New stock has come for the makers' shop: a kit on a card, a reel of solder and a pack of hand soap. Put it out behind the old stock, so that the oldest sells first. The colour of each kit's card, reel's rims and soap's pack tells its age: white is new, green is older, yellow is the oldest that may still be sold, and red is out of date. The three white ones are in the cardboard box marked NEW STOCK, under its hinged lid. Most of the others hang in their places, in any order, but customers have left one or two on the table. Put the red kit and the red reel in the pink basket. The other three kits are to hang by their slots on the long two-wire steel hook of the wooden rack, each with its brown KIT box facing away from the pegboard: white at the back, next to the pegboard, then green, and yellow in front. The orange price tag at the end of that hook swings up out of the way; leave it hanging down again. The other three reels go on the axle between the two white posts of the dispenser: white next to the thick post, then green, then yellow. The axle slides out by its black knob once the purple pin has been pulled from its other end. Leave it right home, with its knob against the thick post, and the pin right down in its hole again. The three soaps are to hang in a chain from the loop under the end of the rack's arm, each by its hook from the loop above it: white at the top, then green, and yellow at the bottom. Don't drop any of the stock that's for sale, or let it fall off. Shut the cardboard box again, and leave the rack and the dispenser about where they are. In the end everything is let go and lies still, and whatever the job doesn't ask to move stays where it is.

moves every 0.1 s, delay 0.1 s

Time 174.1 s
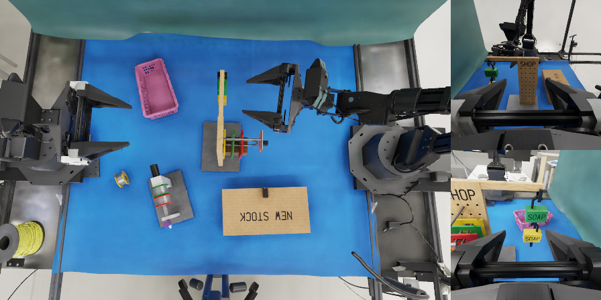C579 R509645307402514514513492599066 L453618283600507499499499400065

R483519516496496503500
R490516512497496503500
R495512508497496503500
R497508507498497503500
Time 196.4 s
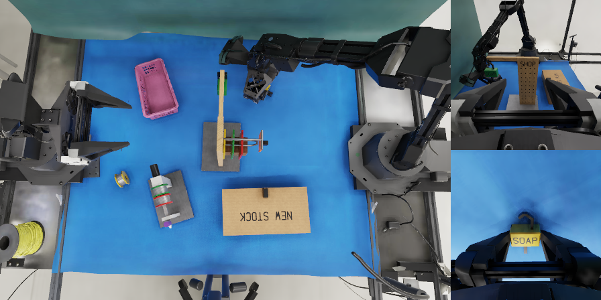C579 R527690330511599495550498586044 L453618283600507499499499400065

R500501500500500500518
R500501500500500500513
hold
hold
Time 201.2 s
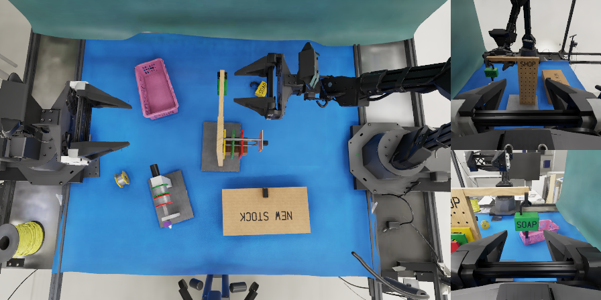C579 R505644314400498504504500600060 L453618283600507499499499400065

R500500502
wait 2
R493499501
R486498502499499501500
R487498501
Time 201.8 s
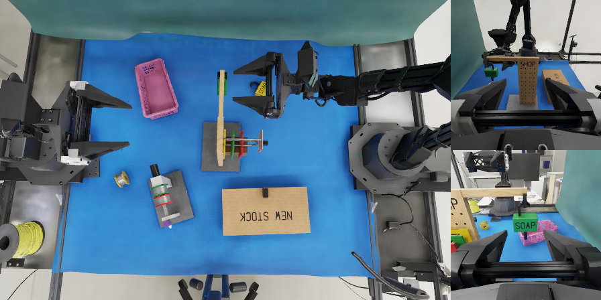C579 R503644315400497505505501600060 L453618283600507499499499400065

R487499498
R488500497
R488501497
R491500497
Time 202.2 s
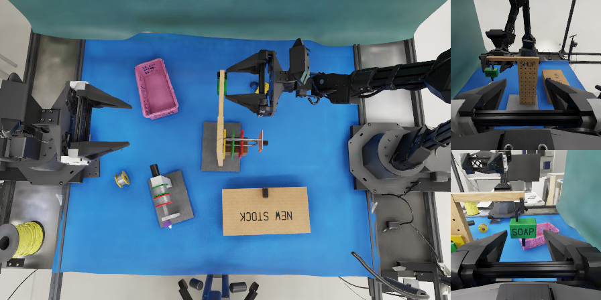C579 R498644315400497504504501600060 L453618283600507499499499400065

R492500498
R492500498
R491500498
R490500498
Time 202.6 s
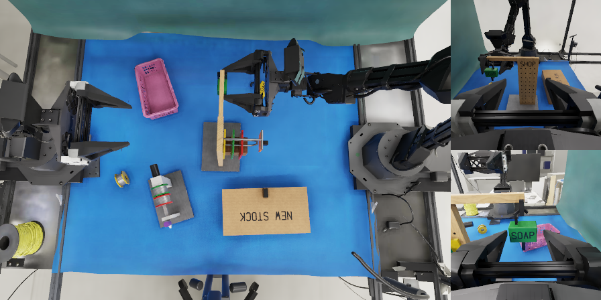C579 R496644315400497504504501600060 L453618283600507499499499400065

R492499498
R496499498
R498500497
R498499497
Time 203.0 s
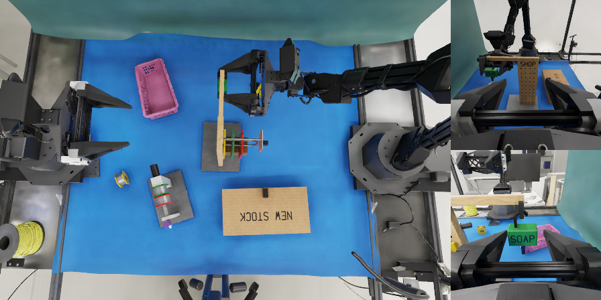C579 R495644315400497504504501600060 L453618283600507499499499400065

R499500498
R498499498
R499500498
R499500497
R499499497
R499499498
R499499497
R499499497
R499500497
R499500497
R499499497
R499499498
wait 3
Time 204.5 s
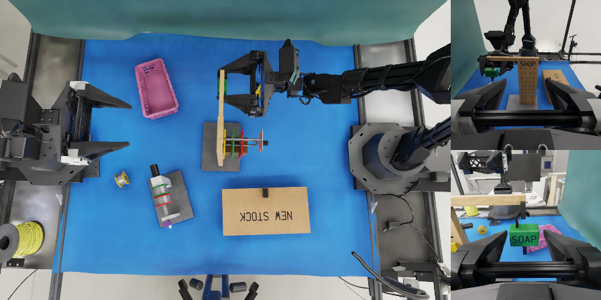C579 R495644315400497503503502600060 L453618283600507499499499400065

R500499500500500500492
R500500500500500499492
R500500500500500499484
R500499500500500500484
R500498499501500500484
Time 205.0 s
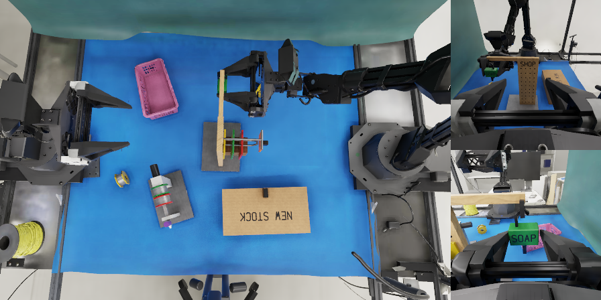C579 R495644315400498504504502600045 L453618283600507499499499400065

R500498499501500501484
R500497499501499501492
R500497499501499501492
R500497500501500500492
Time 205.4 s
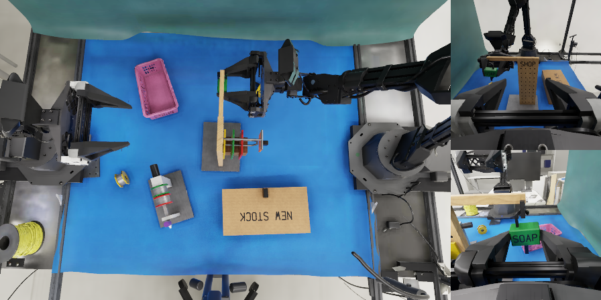C579 R494644315400498503503502600044 L453618283600507499499499400065

hold
hold
R500498499
R501498499
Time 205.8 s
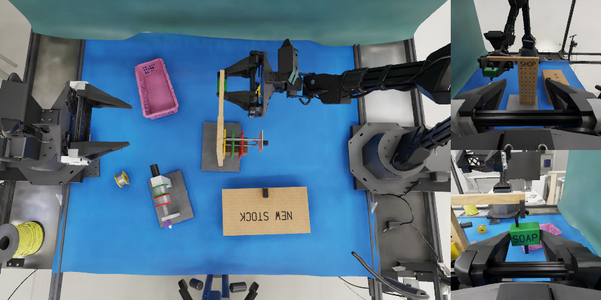C579 R494644315400498504504502600044 L453618283600507499499499400065

R501498499
R500497499
R500498499
R501498499
R501497499
R501498499
R501498499
R501497499
R500497499
R501497499
R500497499
R501498499
R500497499
R501498499
R501497499
R501498499
R500497499
R501497499
R501497499
R501497499
R500494503509500501490
R501491507517500500490
R501491509521501500490
R500491510521501500490
R501493509516501500490
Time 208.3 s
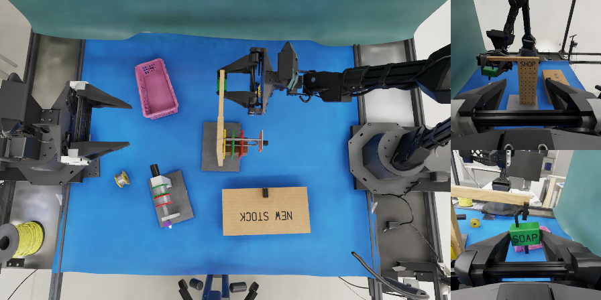C579 R494643316400499503503480598044 L453618283600507499499499400065

R501493507508501500490
R501494505503501501490
R501496504
R501498503
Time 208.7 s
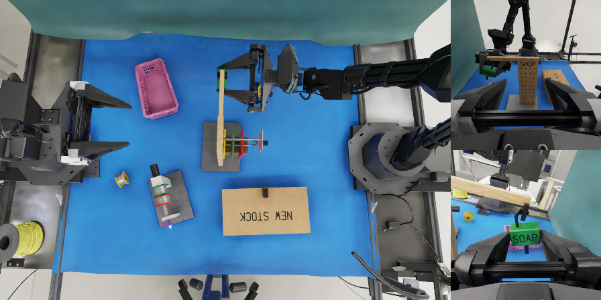C579 R494643317400499503503474596044 L453618283600507499499499400065

R501498503
R501498503
R501499503
R501499503
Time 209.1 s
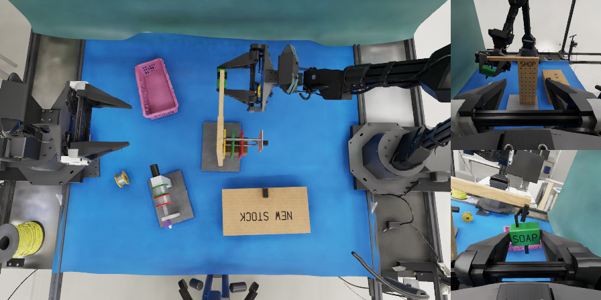C579 R494643317400498503504473596044 L453618283600507499499499400065

R501499503
R501500503
R501500503
R501500503
R501500502
R501501502
R501501502
R501501502
R501501502
R501501502
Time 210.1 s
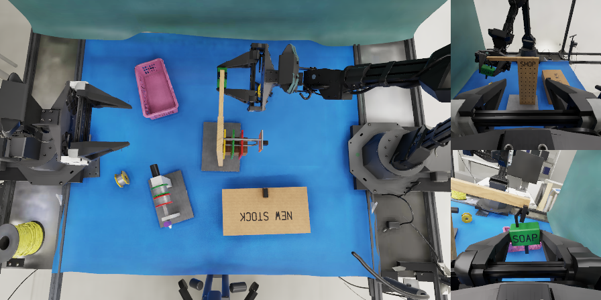C579 R494642318400498504504473596044 L453618283600507499499499400065

hold
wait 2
R500501494500500499490
R501502490
R500502485
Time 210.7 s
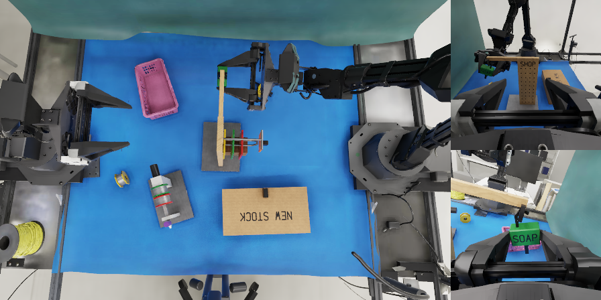C579 R495643318400498505505473596044 L453618283600507499499499400065

R500499483
R500498486
R501500489499499499490
R501504491
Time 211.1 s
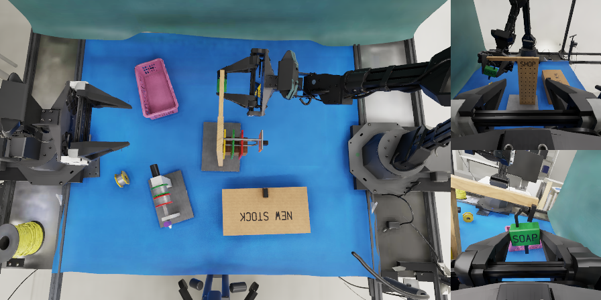C579 R494643315400499505505473596044 L453618283600507499499499400065

R501505491
R500504491
R500504492
R500504494
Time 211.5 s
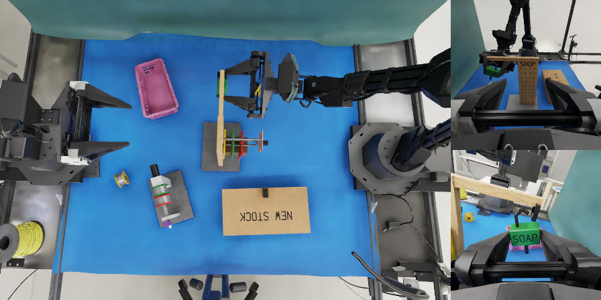C579 R494644314400498505505473596044 L453618283600507499499499400065

R500504495
R500502496
R500503496
R500503495
R500503496
R500503496
R500503496
R500502496
R500503496
R500502497
R500502496
R500502497
R500502496
R500502496
R500502497
R500502497
R500502497
R500502497
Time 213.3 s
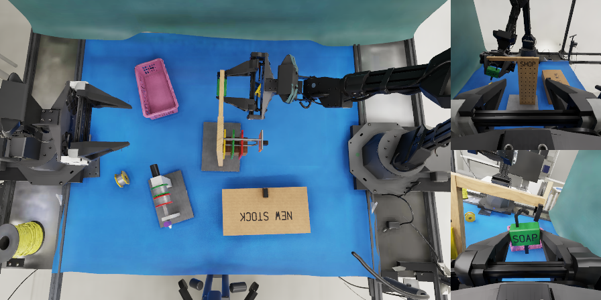C579 R494644313400499505505473596044 L453618283600507499499499400065

R500502498
hold
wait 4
R511500500
R522500499
